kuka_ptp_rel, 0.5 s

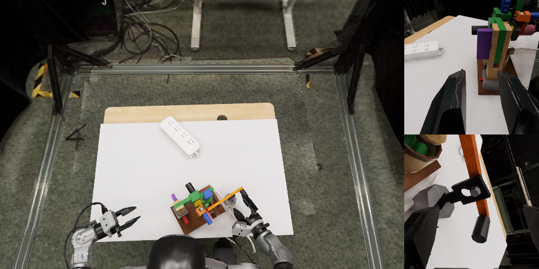R joints 12 -39 11 11 -37 -37 -11, 227 -176 133, 83 49 -28, 46 -30 84, 79. L joints 23 56 13 -4 -43 -15 -64, 193 184 218, 47 -85 -25, -88 -48 0, 29. Camera 65 -42 1196, 38 0 -92, -3 -100 -1

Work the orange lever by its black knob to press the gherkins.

R: PTP_REL {A1 -6.86, A2 0.12, A3 0.83, A4 11.53, A5 -22.25, A6 1.81, A7 -22.82}
R: GRIP(79.8)
L: GRIP(28.4)
